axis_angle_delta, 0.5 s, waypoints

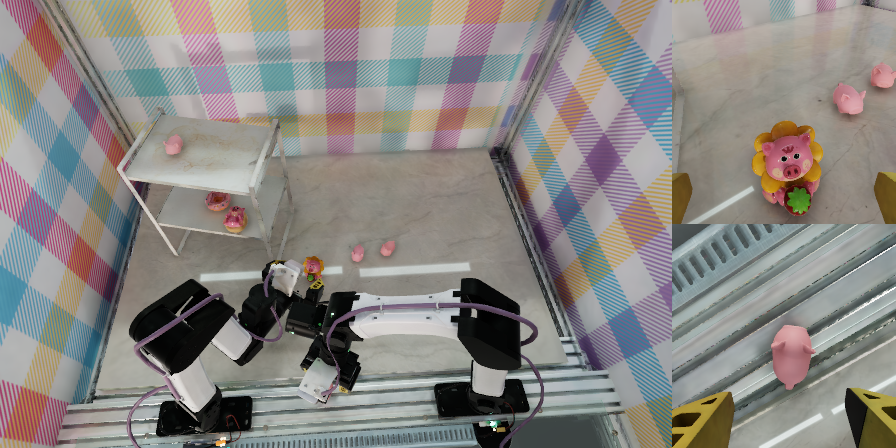R 48 33 76, -30 16 -94, 49 87 -1, 60. L 302 88 79, 81 -51 -28, -54 -84 -1, 92. Camera -161 28 977, 56 -3 -83, -6 -100 0

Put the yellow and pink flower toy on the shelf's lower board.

right rotation: -0.28 -0.95 -0.15 0.5; gripper: 6.1
left position: -0.3 0.7 -0.6; rotation: 0.17 0.65 0.74 1.9; gripper: 9.2
